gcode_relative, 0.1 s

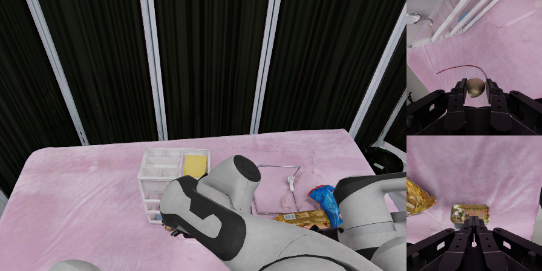R 326 -228 90, 24 65 -72, -94 33 -1, 1. L 363 118 196, 13 53 -84, -59 -63 -50, 28. Camera -80 48 940, 73 -3 -68, -5 -100 -1

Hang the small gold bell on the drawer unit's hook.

T1 G91 G1 X-0.3 Y0.6 Z-1.7 A0.4 B0.3 C-0.9 S0.1
T2 G91 G1 X0.6 Y0.1 Z0.3 A0.1 B-0.5 C1.8 S0.3
